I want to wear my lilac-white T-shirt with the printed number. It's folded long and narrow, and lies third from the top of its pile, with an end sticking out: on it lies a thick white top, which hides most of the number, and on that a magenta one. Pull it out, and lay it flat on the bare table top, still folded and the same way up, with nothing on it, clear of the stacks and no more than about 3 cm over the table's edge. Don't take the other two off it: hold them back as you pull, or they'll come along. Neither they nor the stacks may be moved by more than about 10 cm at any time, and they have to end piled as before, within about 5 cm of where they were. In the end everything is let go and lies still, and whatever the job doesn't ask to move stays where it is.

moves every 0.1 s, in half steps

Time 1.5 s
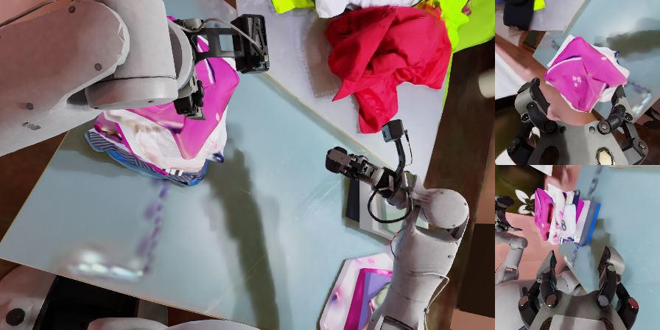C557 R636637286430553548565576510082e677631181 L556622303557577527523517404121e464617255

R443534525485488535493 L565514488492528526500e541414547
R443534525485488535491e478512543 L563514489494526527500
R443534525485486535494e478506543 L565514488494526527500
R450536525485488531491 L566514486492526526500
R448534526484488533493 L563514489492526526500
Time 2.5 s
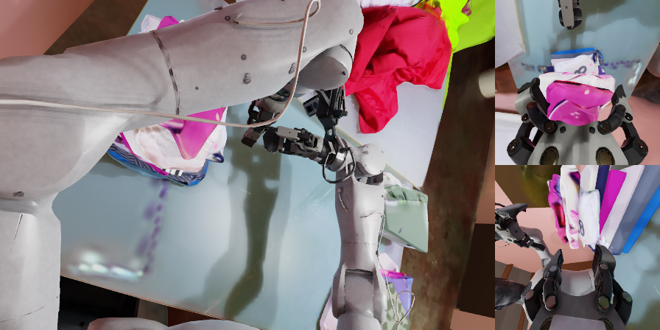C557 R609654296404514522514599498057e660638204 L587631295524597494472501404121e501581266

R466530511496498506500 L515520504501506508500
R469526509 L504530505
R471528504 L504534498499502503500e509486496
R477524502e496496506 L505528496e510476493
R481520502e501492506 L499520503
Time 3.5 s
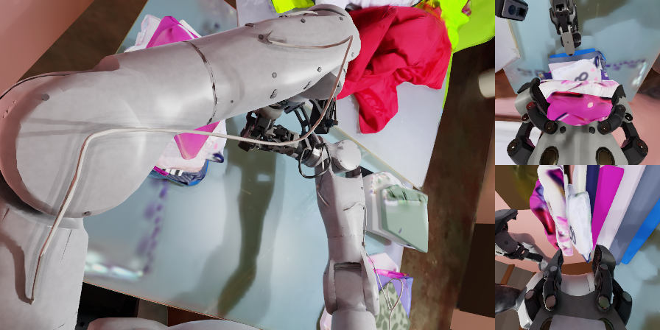C557 R601662299403513522512599497057e655639207 L589640295520598493469499405121e507575264

R490510502e502490505 L497510503
R492508501e505488506 L500508500
R499508498 L500506500e505490496
Le505488496
hold
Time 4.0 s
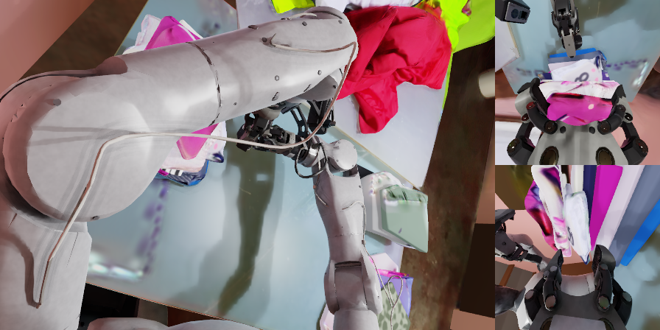C557 R599664299403513522512599497057e656638208 L589641295520598493469499405121e508573264

hold
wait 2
R485508505 L498524501502506510500
R467518508499498498500 L496548500506510519500
R457518506 L495564498507512521500
R461510506 L494558501506512519500
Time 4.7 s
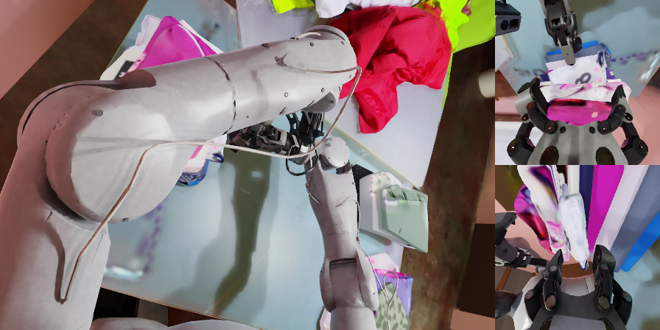C557 R594666300403513522513599497057e653638210 L588649295509600496462500407121e514575263

R476506504 L496542502504508514500
R477504502 L497532499502504510500e525498493
R479504503 L496530500504504509500e523496492
R478504501 L495526502504504509500
R481502502 L496520502502504505500
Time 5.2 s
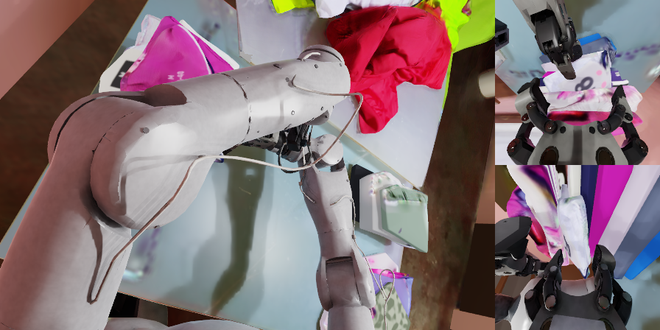C557 R589666301403513522513599497057e651639211 L588657296500600499458499409121e520577262

R483502501e502492505 L498516501
R485502500e504490505 L500514500
R487500501 L499514498
R487498501 L498512501e507496497
R486498502 L499512498e507494497
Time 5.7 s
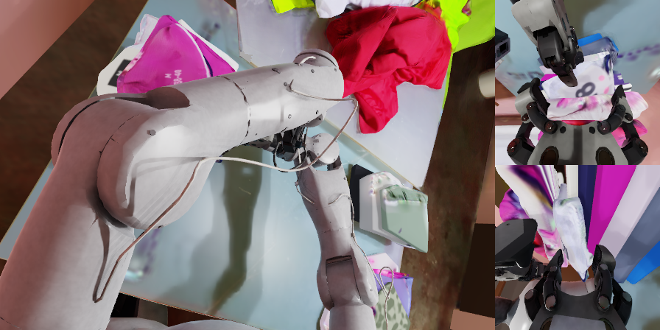C557 R587667302403514522513599497057e652638212 L588660296500600499458499409121e520578262

R486498502 L498508501
R489500500498500501460 L498504501
R496500500498500501460
R497500499500500500460
R499504498499500498470
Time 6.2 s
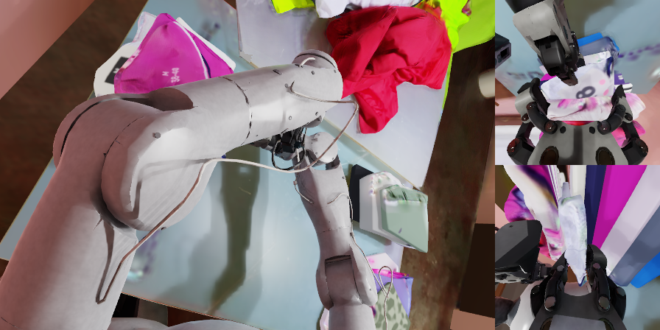C557 R585666302403513522512599497028e651638212 L588661296500600499458499409121e521577262

R499506498499500498472
R499506498499500498474
R499504498500500500474
R499504498500500500475
hold
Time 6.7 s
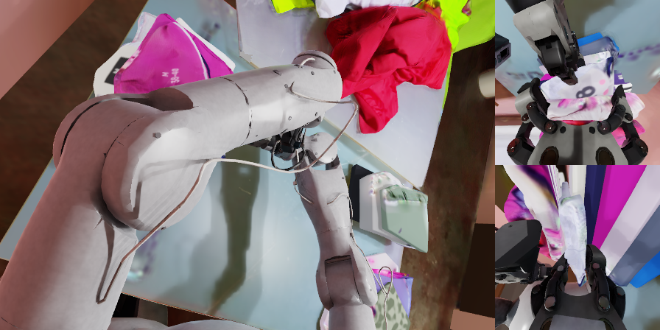C557 R585666302403513522513599497026e651638211 L587661296499600499458499409121e521577262

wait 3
R515498495
R533496490
R544494487
R547494488
R559498485499504498490
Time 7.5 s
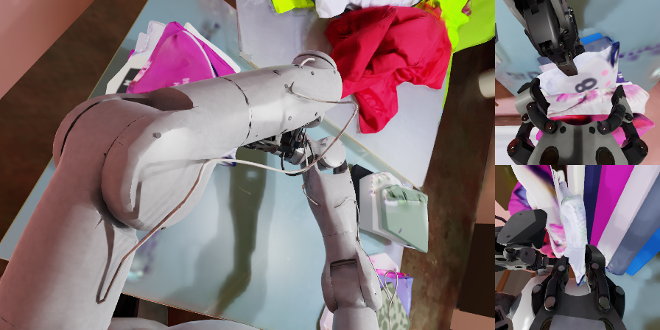C557 R592666299403514521513599497023e655637209 L588661296500600499458499409121e521577262

R573504482498506496490
R556506488498506496490
R555508486498506496490
R562508481499506494490
R555506486500506496490
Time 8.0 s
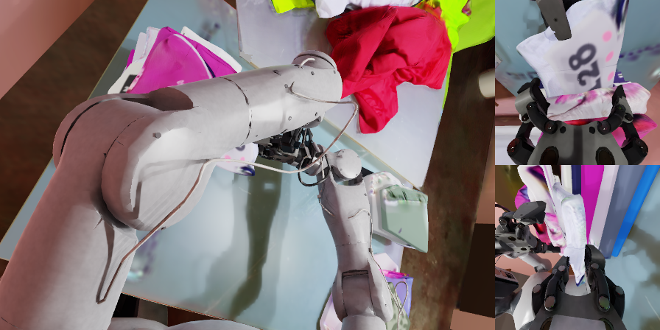C557 R605668295405518524517598495022e662637203 L588661296500600499458499409121e521577262

R555504486500506496490
R562506483500506496490e529484476
R555504486498506496490
R554508484498506495490
R559508480500506496490
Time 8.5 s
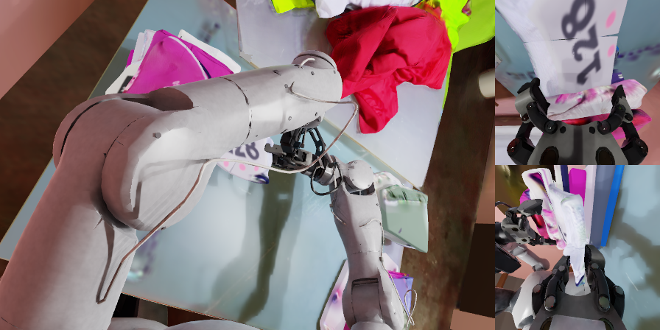C557 R619671291407522528521597492022e667634197 L588661296500600499458499409121e521577262

R550508484500506496490
R548514481498508495490
R554518474499512492490
R544516480499510494490
R542518477498510495490
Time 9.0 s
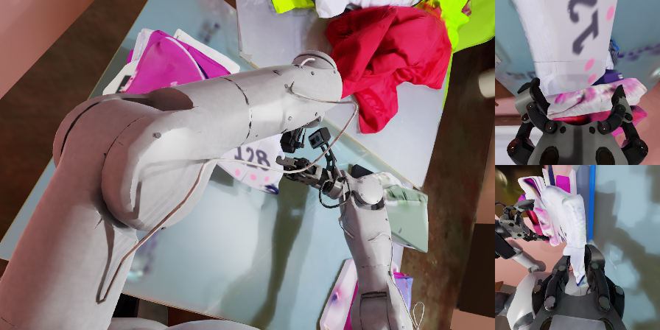C557 R630676285411528535526596489021e673633189 L588661296500600499458499409121e521577262

R544522471499512492490
R538518477497510493490e522482466
R536518473497510493490
R543522468498512490490
R537516475499508494490
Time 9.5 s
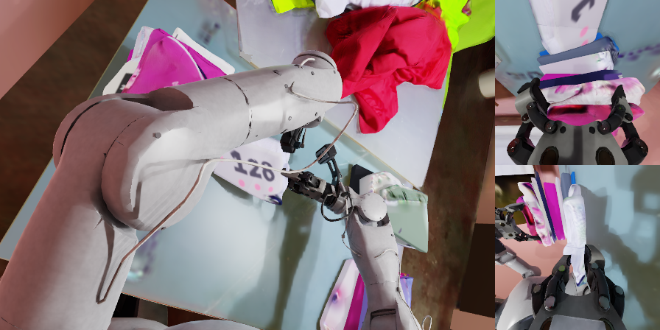C557 R640683278417536542532593483021e678630180 L588661296500600499458499409121e521577262

R535518471498508495490
R539520465497512493490
R535516471498508495490
R534514467498506495490
R539516460498508495490
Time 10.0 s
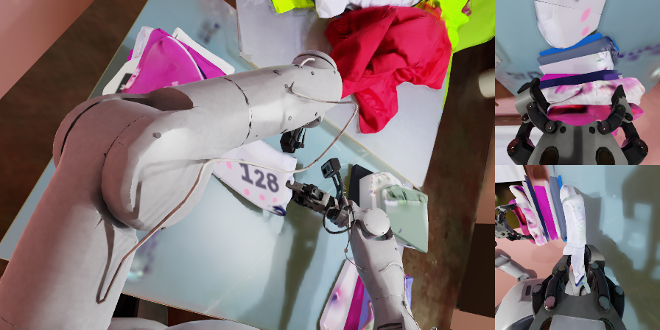C557 R648688271422541546535591479021e680627172 L588661296500600499458499409121e521577262

R534512469498508496490
R531510471498508496490
R529508472498506496490
R535510467498506495490
R520502482
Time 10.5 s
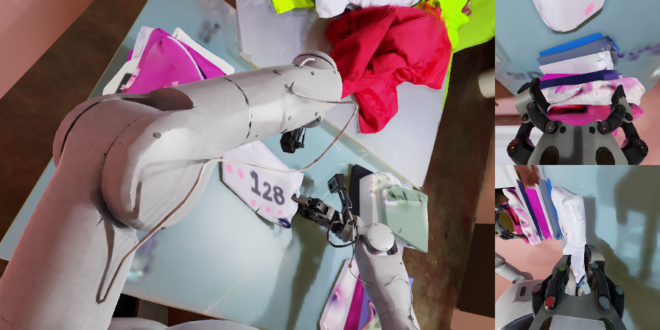C557 R656692263426546549538589474021e682624165 L588661296500600499458499409121e521577262

R515500485500504500490
R514502487500504500490
R518504486499504498490
R514502487
R511500491499504498490
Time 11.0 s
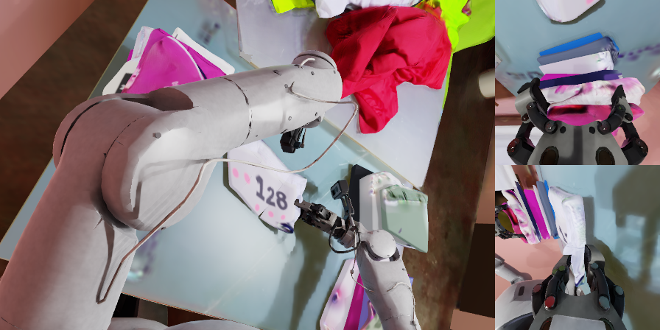C557 R659693260428547551538588473021e683622163 L588661296500600499458499409121e521577262

R509500491
R509500491
R511502491
R511504491499502498490
R509504491
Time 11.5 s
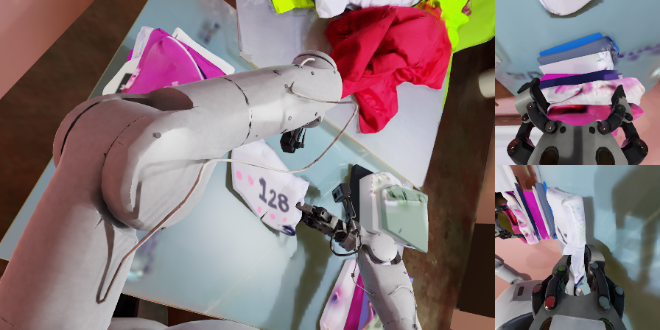C557 R661693258429548552539588472021e683621161 L588661296500600499458499409121e521577262

R505502496
hold
hold
hold
R504500498500500500520 L508484499
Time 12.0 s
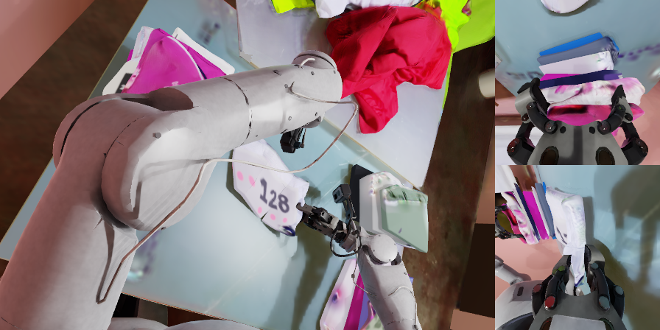C557 R662694257429548552539588472022e683621161 L588660296499600499458499409121e521577262

R505500496500500500520 L515468495
R520498487500500500517 L518444496497500493500
R534492478 L512430497493500485500
R539490478 L506432504494498483500
R540466478 L504418500492498477500
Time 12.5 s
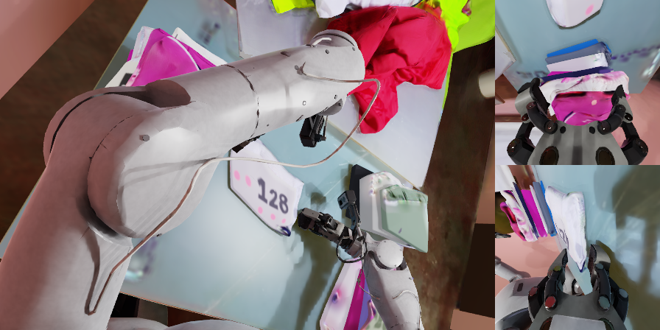C557 R667693252429549551539587471040e683619159 L590647295509599495458499409121e518572261

R543442474 L506400495488500473500
R538438483 L503428503494500483500
R524448494 L502474504
R509458500
R507464501
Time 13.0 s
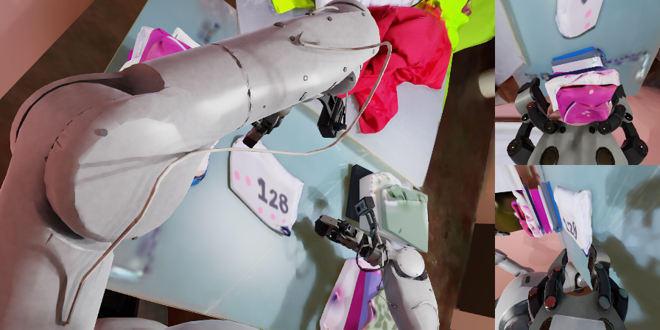C557 R674683248429549551539587471040e685613155 L591636295518598491458500409121e513568261

R505470502
R505474502
R503476503
R503478503
R503478503
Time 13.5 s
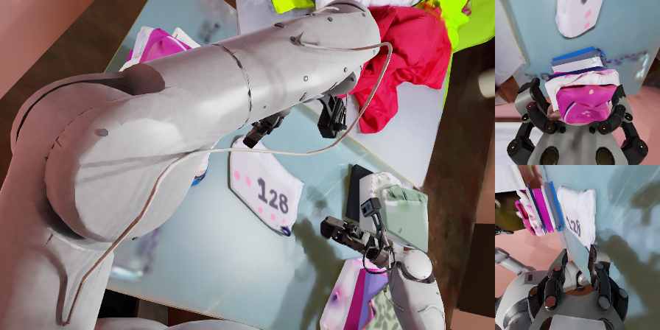C557 R675679247430549551539587471040e685611153 L591636295518598491458500409121e513568261

R502480504
R502480504
R500484504
R501488506
R498490505
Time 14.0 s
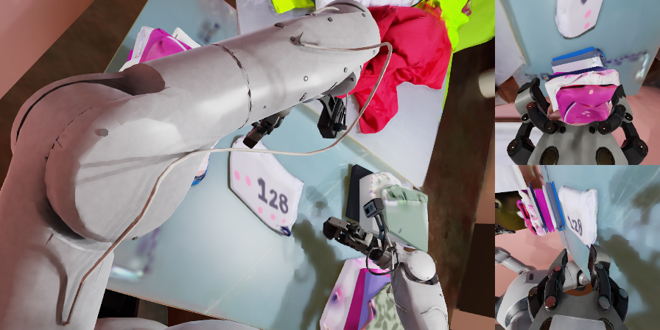C557 R675677247430549551539587471040e685611153 L591636295518598491458499409121e513568261

R498490505
R500492504
R501492506
R500494504
R499496503
hold
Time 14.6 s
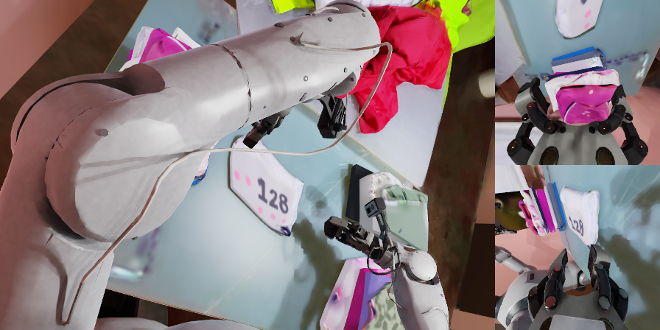C557 R676676247430548552539588471040e685610153 L591636295518598491458499409121e513568261

hold
hold
hold
hold
hold
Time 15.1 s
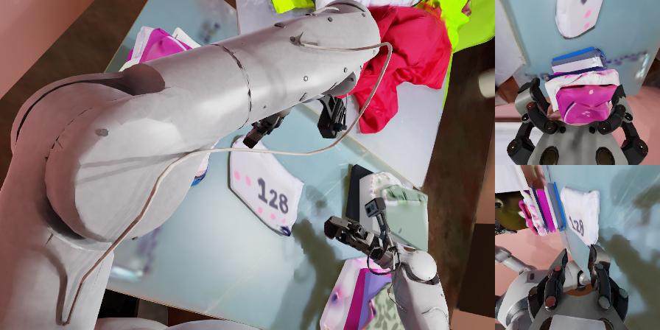C557 R676676247429548552539588472040e685610153 L591636295518598491458499409121e513568261

hold
hold
hold
hold
hold
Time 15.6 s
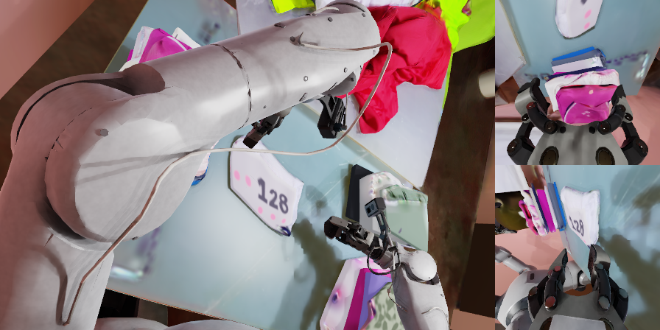C557 R675676247429548552539588472040e685610153 L591636295518598491458499409121e513568261

done
